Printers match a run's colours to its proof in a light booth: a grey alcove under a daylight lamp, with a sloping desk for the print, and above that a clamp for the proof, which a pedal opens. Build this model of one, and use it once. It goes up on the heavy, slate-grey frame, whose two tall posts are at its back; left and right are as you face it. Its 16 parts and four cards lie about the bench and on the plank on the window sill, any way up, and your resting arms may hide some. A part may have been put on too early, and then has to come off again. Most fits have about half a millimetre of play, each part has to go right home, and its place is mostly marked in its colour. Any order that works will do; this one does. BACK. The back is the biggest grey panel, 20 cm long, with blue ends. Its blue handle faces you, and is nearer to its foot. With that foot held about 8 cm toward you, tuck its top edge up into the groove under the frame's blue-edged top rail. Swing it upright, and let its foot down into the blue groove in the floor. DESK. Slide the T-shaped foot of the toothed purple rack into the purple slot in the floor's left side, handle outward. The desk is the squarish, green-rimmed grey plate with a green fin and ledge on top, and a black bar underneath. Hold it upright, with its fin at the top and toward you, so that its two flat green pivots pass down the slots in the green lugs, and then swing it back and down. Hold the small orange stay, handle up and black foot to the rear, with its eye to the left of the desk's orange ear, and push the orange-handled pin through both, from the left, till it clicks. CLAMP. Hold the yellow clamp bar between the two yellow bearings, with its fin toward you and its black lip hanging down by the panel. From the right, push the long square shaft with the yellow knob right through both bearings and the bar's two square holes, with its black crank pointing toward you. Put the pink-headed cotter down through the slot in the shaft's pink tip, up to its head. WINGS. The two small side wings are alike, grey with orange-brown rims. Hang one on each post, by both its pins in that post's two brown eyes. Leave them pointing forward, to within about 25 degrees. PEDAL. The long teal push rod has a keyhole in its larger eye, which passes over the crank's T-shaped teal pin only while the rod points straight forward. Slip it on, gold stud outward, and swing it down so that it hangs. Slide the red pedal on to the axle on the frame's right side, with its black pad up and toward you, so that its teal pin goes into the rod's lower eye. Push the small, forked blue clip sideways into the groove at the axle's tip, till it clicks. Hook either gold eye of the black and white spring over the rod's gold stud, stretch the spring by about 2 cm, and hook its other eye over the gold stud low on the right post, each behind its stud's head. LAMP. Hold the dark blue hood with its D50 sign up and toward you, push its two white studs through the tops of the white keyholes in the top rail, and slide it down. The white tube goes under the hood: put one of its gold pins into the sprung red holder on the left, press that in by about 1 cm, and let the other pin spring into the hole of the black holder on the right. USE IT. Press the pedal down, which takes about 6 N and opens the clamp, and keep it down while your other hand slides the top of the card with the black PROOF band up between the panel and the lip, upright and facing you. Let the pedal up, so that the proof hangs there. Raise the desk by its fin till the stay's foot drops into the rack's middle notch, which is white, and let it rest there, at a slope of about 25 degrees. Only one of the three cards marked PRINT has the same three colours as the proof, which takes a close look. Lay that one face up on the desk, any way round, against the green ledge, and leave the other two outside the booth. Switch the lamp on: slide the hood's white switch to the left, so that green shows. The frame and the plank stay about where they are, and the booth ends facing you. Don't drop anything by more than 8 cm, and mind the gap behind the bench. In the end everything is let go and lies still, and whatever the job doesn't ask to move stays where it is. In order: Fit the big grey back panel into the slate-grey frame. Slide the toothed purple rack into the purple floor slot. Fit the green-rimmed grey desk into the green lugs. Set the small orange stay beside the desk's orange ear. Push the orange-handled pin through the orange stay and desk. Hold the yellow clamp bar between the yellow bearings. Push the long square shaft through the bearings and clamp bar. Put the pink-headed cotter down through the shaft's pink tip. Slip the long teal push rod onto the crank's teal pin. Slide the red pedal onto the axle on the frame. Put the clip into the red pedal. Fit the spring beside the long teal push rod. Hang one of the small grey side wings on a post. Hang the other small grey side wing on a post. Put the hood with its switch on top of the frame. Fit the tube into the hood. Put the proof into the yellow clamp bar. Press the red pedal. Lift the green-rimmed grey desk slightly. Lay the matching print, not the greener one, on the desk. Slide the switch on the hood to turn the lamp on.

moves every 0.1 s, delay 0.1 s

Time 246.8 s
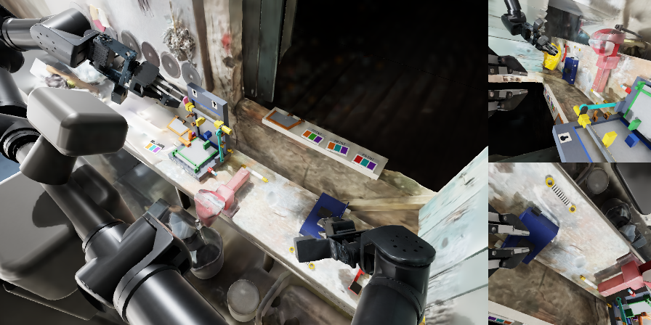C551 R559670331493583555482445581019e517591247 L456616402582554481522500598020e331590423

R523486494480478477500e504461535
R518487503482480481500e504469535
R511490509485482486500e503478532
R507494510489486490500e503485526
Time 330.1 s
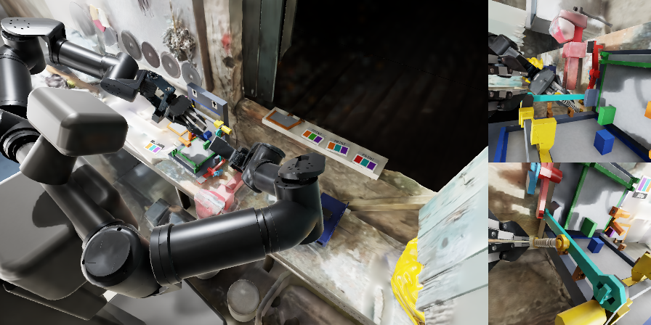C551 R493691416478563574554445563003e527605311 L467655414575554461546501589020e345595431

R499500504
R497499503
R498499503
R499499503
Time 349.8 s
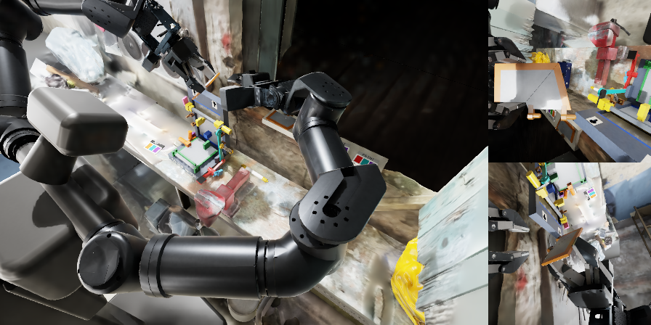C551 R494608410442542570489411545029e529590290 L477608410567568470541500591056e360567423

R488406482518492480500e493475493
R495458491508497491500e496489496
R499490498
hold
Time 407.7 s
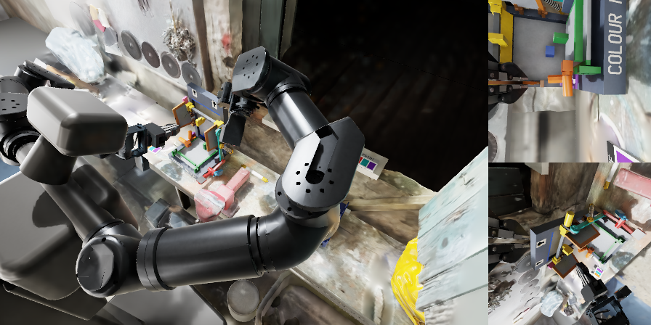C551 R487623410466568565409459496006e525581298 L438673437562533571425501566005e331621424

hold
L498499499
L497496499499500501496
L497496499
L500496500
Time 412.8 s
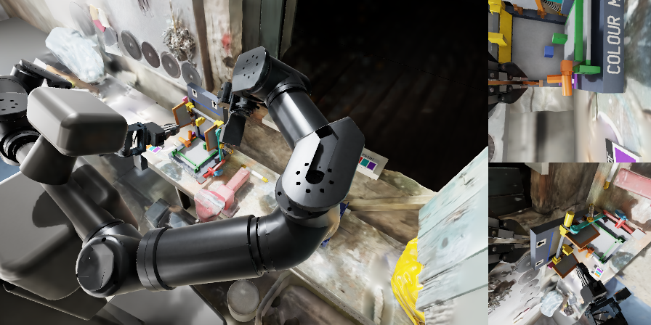C551 R487623410466568565409459496006e525581298 L437674437562536570425501566005e330620424

L500500500
hold
hold
hold
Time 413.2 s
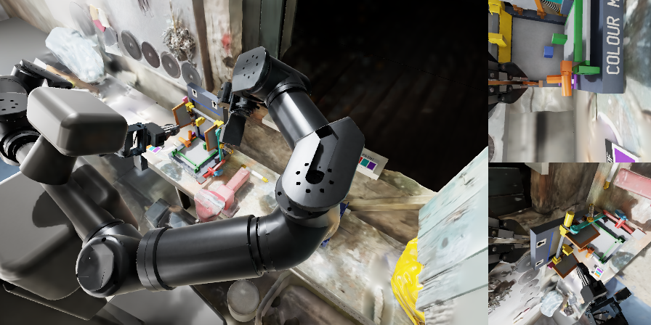C551 R487623410466568565409459496006e525581298 L437674437562536570425501566005e330620424

L499499500
L499497500499500502496
L499496500
L500496500
hold
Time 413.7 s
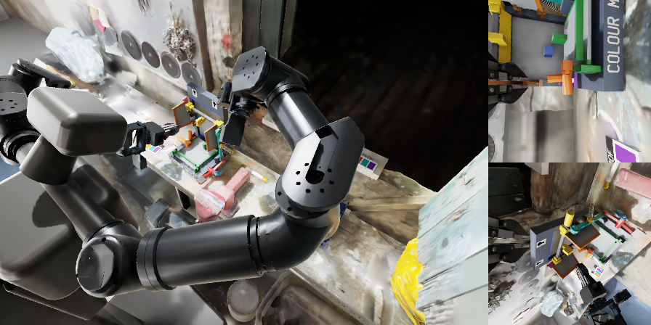C551 R487623410466568565409459496006e525581298 L437673437561538569425500566005e329620423

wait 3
L500500499
hold
hold
L500502500
L500502500
L500503500
L500504500
L499505500
L499505500
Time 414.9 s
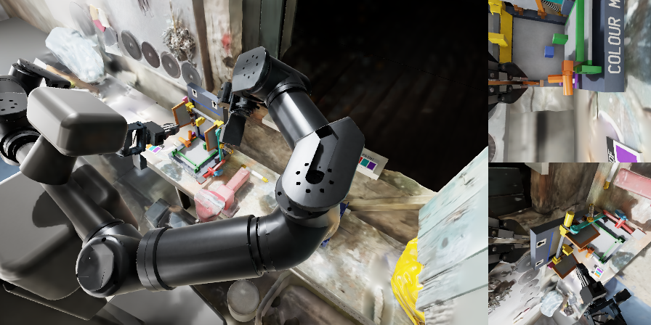C551 R487623410466568565409459496006e525581298 L437673437562537569425500566005e329620423

L500505499
L501504499
L500505500
L499506500
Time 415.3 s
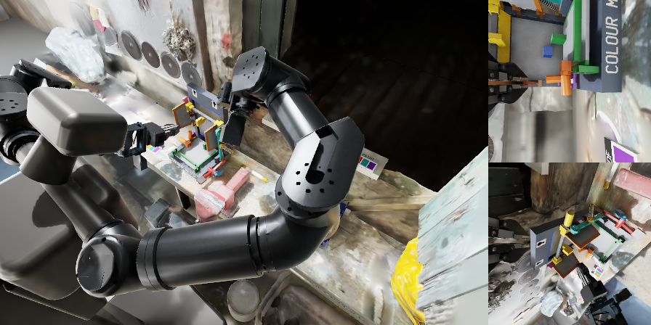C551 R487623410466568565409459496006e525581298 L437674437562537569425500566005e330620424

L499507500
L500507500
L500508500
L500500500500500500496
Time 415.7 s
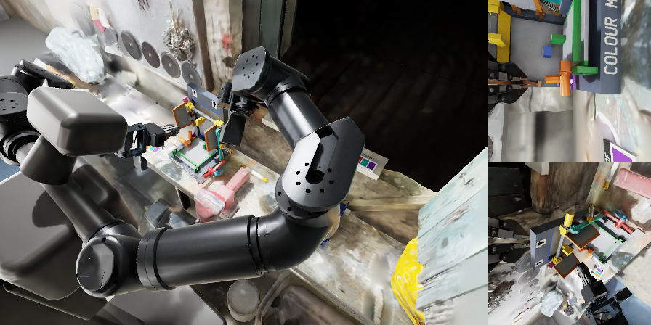C551 R487623410466568565409459496006e525581298 L437674437562536569425501566005e330621424

L500500500
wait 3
L500498501
L499496502499500502496
L499496502
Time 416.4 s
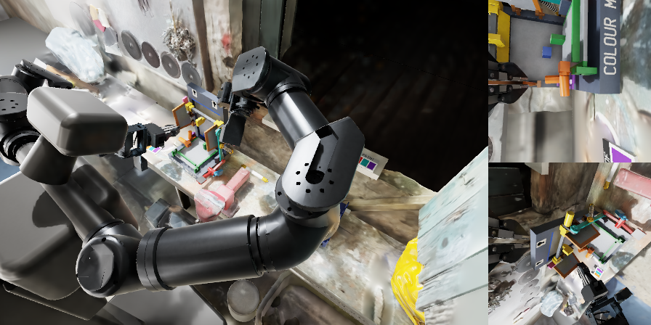C551 R487623410466568565409459496006e525581298 L437674437562537569425500566005e330620424

L500496501
hold
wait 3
L500499499498500501496
hold
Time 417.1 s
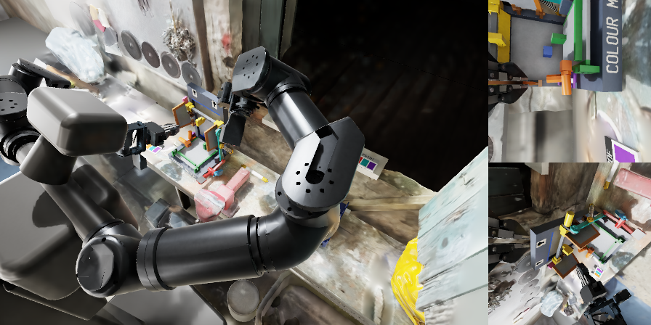C551 R487623410466568565409459496006e525581298 L437674437561539569425500566005e329620424

hold
L499501500
L499502500
L499503500
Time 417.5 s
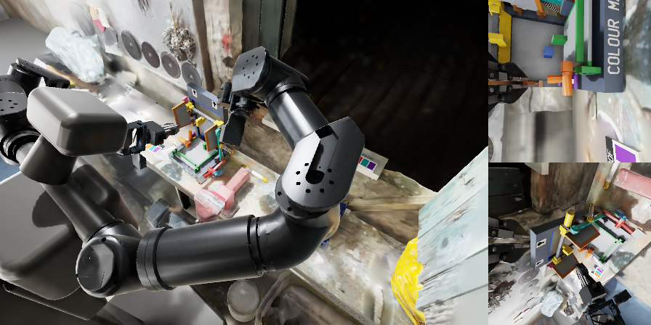C551 R487623410466568565409459496006e525581298 L437673437561539569425501566005e329619423

L499504500
L500504500
L500504500
L500504499
L500504499
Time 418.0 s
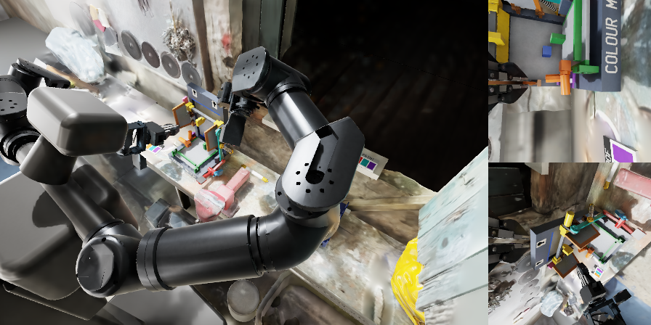C551 R487623410466568565409459496006e525581298 L437674437561539569425501566005e329619423

L500504499
L500505500
L500505500
L500505499
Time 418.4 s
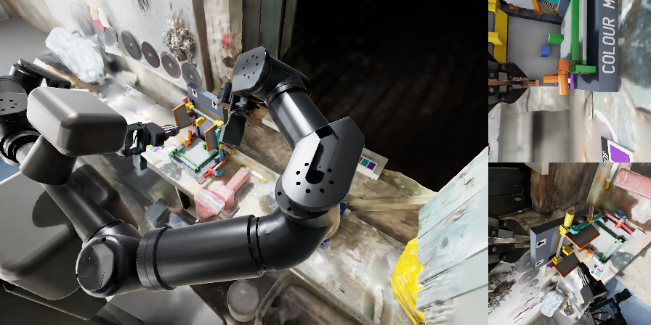C551 R487623410466568565409459496006e525581298 L437675437561539569425501566005e330620424

L500504499
L500504499
L500504499
L500503499
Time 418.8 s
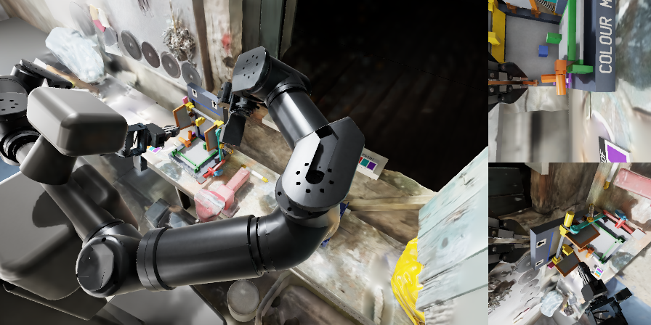C551 R487623410466568565409459496006e525581298 L437676437561539569425501566005e330620424

L500502499
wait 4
L500501500500500500514
L500501500500500500514
L500501500500500500512
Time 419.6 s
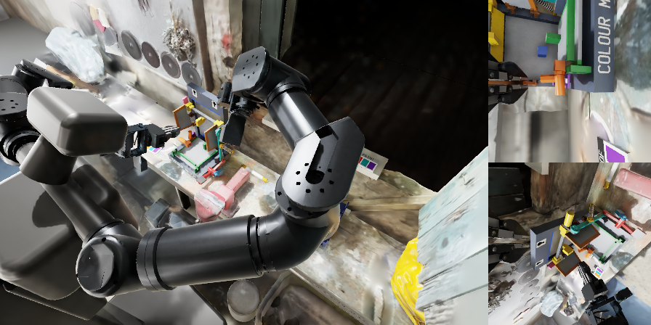C551 R487623410466568565409459496006e525581298 L437676437561540569425501566010e330620424

hold
hold
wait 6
L492496492e492498496
L479487477e478495487
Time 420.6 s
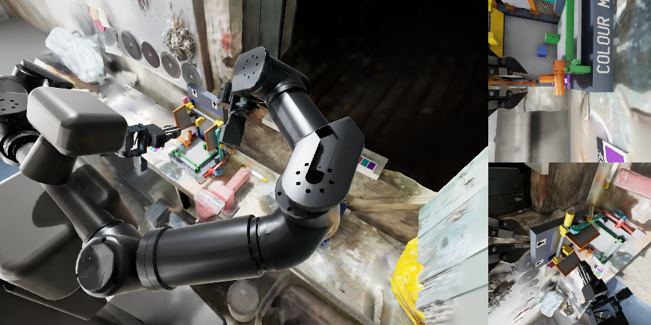C551 R487623410466568565409459496006e525581298 L437676436561539569425501566017e330620423

L476483473e474494484
L486491484e485496490
L496497496
hold
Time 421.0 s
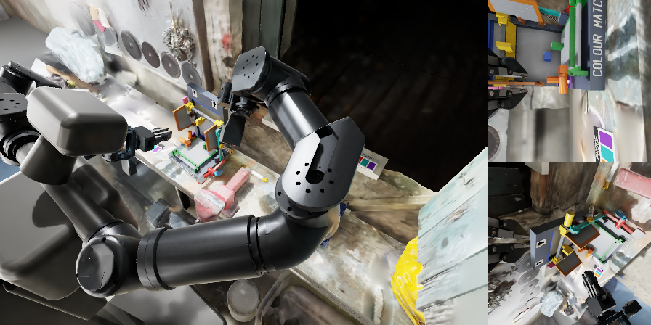C551 R487623410466568565409459496006e525581298 L430672429561540568425501567017e323619420

L500498501
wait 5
R500499500e500500500
R502497499502497501500e501502498
R505495497504493502500e502504494
R509494493505492503500e504507491
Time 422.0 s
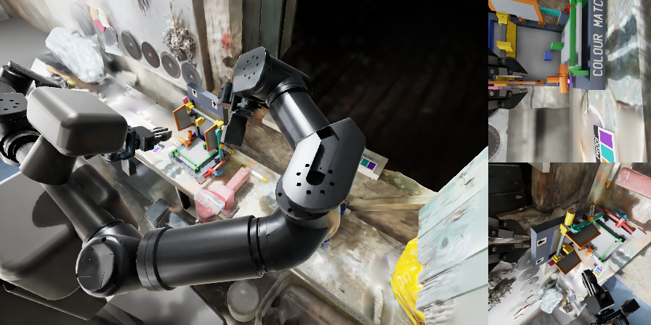C551 R487622410463567565409458491006e526582297 L430672429561540569425501566017e323619419

R512494489505491503500e504508489
R515495486505490503500e504509487
R518497483503490503500e504510487
R519499480502491504500e504510487
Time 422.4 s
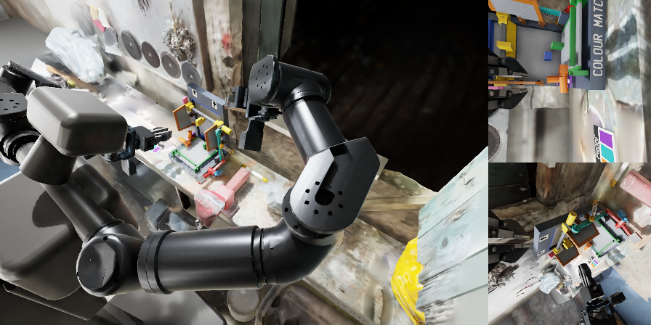C551 R492621405451561562414456475006e527585293 L430672429561540569425501566017e323619419

R519500480501493504500e503509487
R518501481500494503500e503507489
R515500485499496502500e502506492
R510500490e501504495
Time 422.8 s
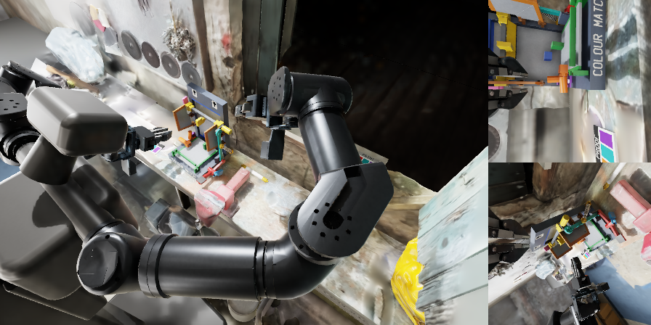C551 R499621397442558557419453465006e528588289 L430672429561540569425501566017e323619419

R504500496e500502497
hold
hold
hold
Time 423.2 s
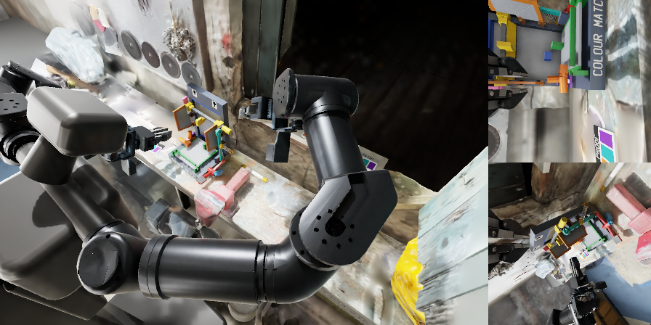C551 R501621395441558557419452465006e528589288 L430672429561540569425501566017e323619419

hold
R502501502501500501500e500501501
R511502508503501501500e501502501
R524505515505504500500e501504502
R536509520507507499500e502507503
R547514522508507499500e502509503
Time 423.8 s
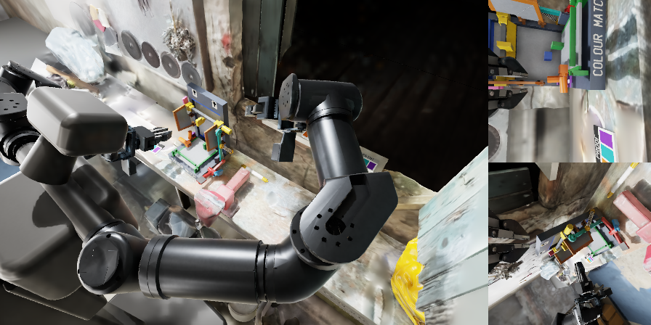C551 R507621400443554562418454465006e529590288 L430672429561540569425501566017e323619419

R556519520509507497500e502510504
R563524516510507494500e502512504
R566529509509505492500e502513504
R567535500508503489500e502515504
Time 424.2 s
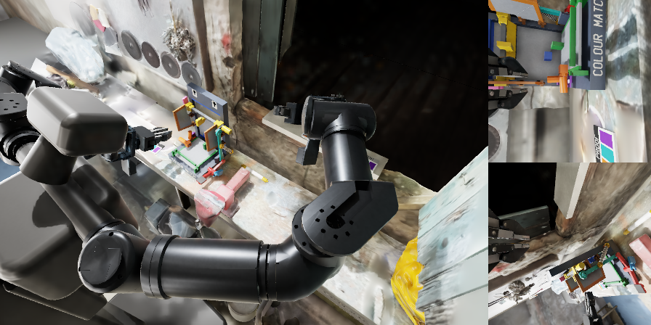C551 R530627407452547574413466465006e529594289 L430672429561540569425501566017e323619419

R564541490506500486500e502515503
R558546480503496484500e502516503
R552551470499493482500e502516503
R542554462496490482500e501516502
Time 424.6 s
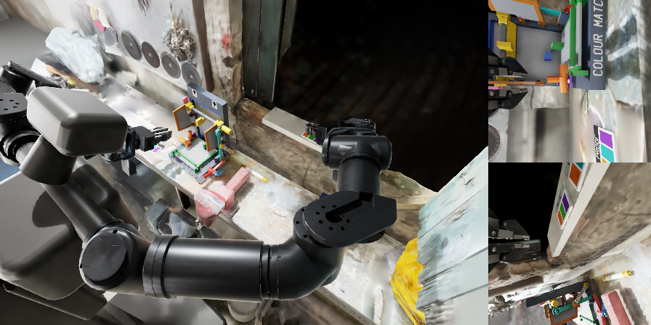C551 R554643402460550576409489459006e530600290 L430672429561540569425501566017e323619419

R534556454493487483500e501516502
R527557447490485484500e501516502
R521555443488484485500e500515501
R515551441486483487500e500513501
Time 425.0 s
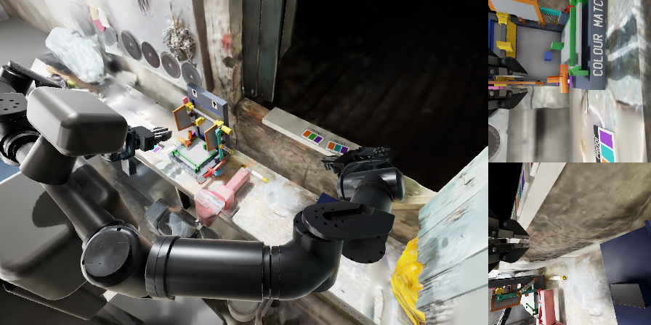C551 R567664383460568562420506441006e531605290 L430672429561540569425501566017e323619419

R511545442485484490500e500512501
R508537447486486492500e500510501
R506529455488488494500e500508500
R504521465490491496500e500507501
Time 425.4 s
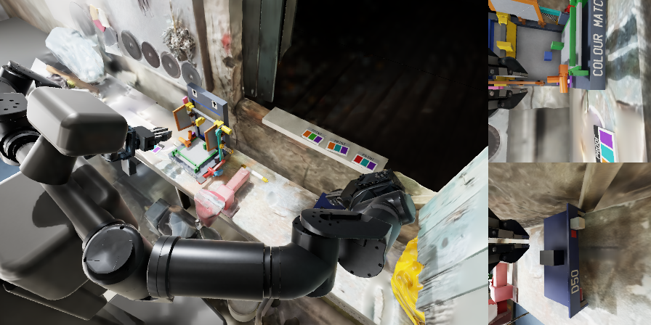C551 R570680361459583537436503423006e531610290 L430672429561540569425501566017e323619419

R503512479494495498500e500504500
R501505492498498499500e500502500
R501502499
hold
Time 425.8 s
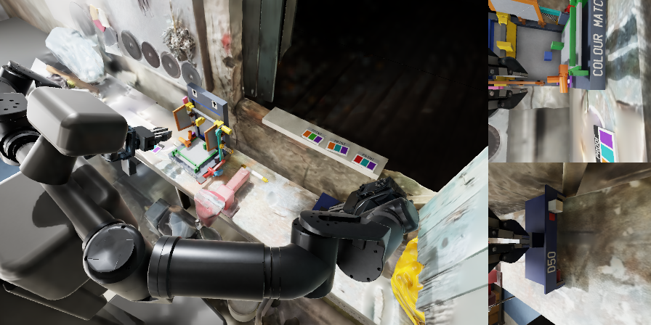C551 R571684353459587528442499419006e531611290 L430672429561540569425501566017e323619419

hold
hold
hold
R500499501500500500533
R500499500500500500533
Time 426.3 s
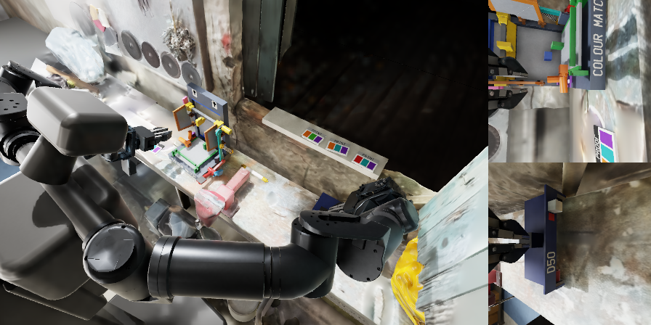C551 R571685354459587528442499419011e531611290 L430672429561540569425501566017e323619419

R500500500500500500524
R500500500500500500508
hold
hold
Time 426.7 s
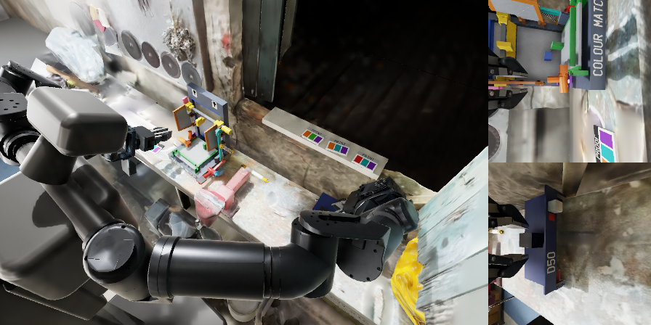C551 R571685354459587528442499419039e531611291 L430672429561540569425501566017e323619419

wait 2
R499503501
R497505503
R496507503
R496507502500500499500
R497507502
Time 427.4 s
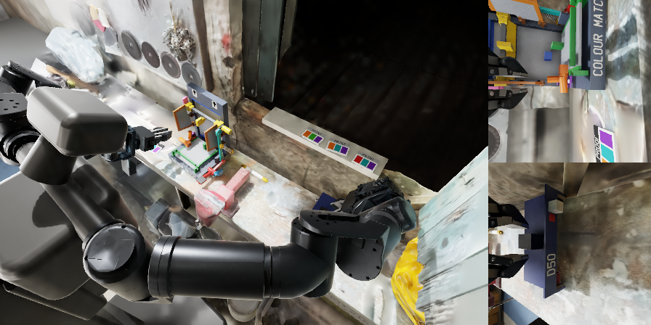C551 R570686355460587529442500419039e530612291 L430672429561540569425501566017e323619419

R498505501
R499505501
R498505501
R498505501
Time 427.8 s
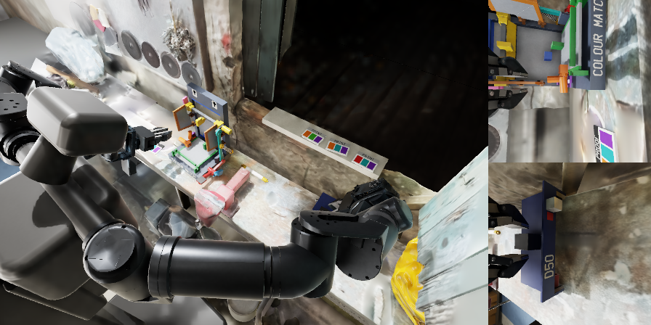C551 R570688355460587529442500419039e530612291 L430672429561540569425501566017e323619419

R498504501
R498505501
R498504500
R498504500
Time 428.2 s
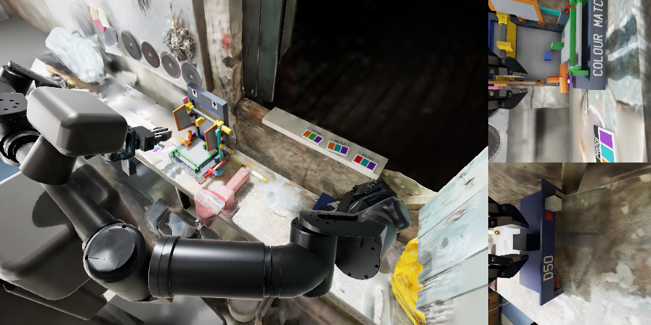C551 R569689356460587529442500419039e530612291 L430672429561540569425501566017e323619419

R499504500
R499503500
R499503500
R499503500
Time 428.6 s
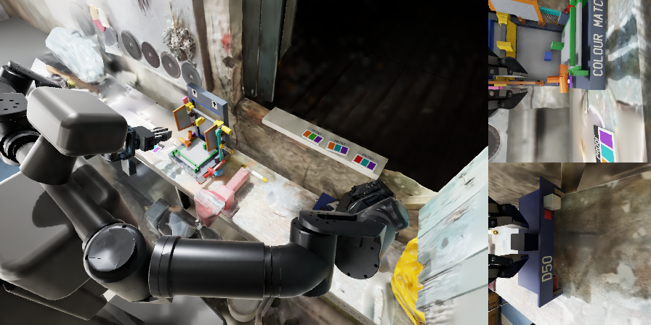C551 R569690356460587529442500419039e530613291 L430672429561540569425501566017e323619419

R499504500
R499504500
R499503500
R499503500
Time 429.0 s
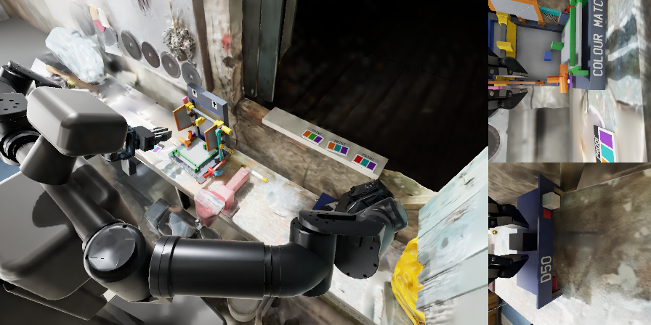C551 R568691357460587529442500419039e530613291 L430672429561540569425501566017e323619419

R499503500
R498503500500500500471
R499502500500500500470
R499502499500500500479e500496504
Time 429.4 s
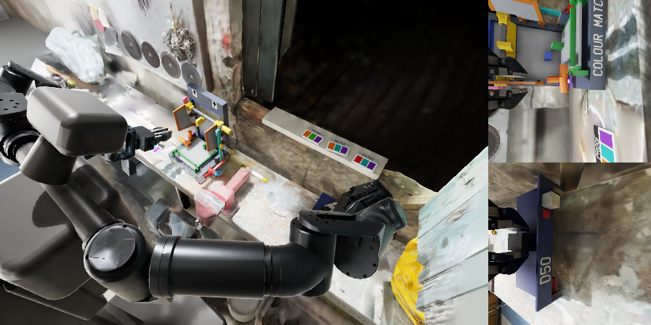C551 R568691357460587529442501419029e530613292 L430672429561540569425501566017e323619419

R500501499500500500485e500496504
R501501499499499499484
R501501499500500500484
hold
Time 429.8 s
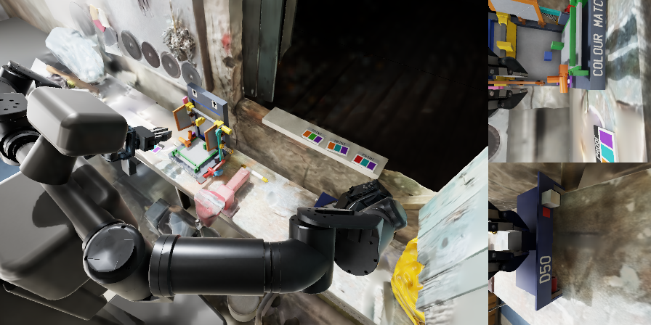C551 R568691357460587529442501419026e530612292 L430672429561540569425501566017e323619419

hold
hold
hold
hold
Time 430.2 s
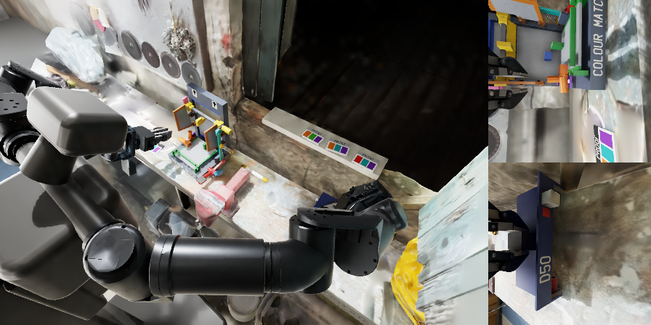C551 R568691357460587530441501419026e530612292 L430672429561540569425501566017e323619419

R500491500
R500481500
R498463501
R496451503
R488448502
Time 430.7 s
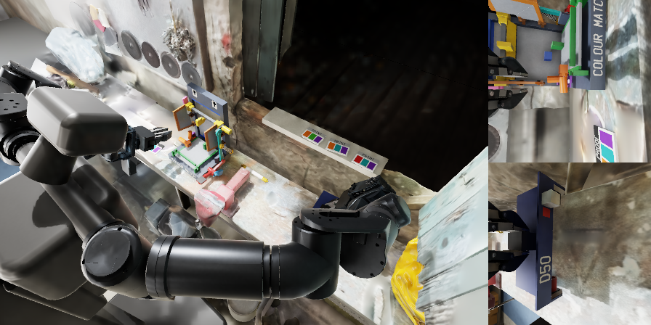C551 R567684356460587528441499419026e531607288 L430672429561540569425501566017e323619419

R480450501
R486468501
R496483503
R500496501
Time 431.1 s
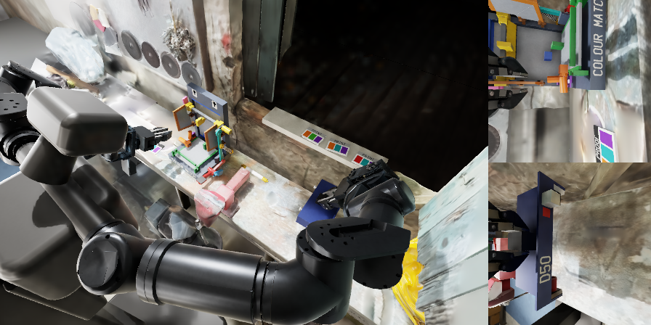C551 R562670356460587529441501419026e530597279 L430672429561540569425501566017e323619419

hold
R500498501
R500498501
R500498501
hold
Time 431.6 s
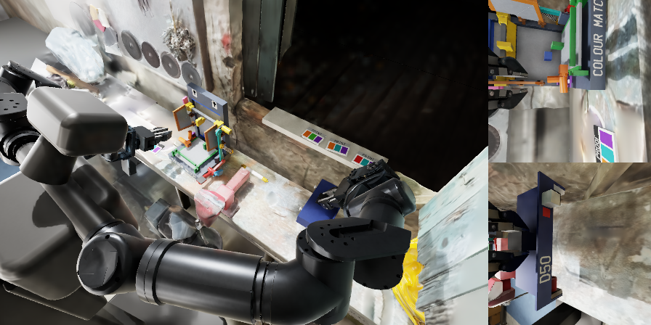C551 R562670356460587530441501419026e530597279 L430672429561540569425501566017e323619419

hold
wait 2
R496499504502500501490e500501499
R486498516507500503490e500503498
R472494533514500506490e500507496
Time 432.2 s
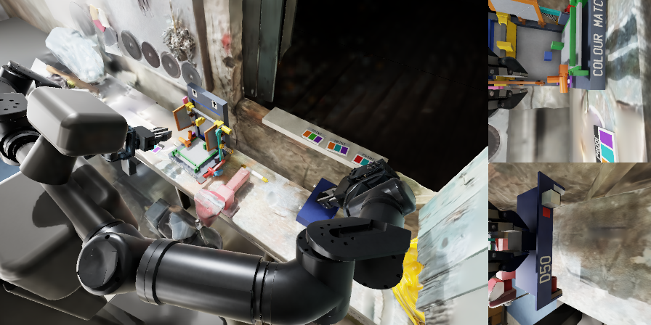C551 R561669357459586532441502419026e530597279 L430672429561540569425501566017e323619419

R458487545520501510490e500510494
R448477553524503514490e500513491
R443464555527505517490e500515489
R442450554529507520490e499516487
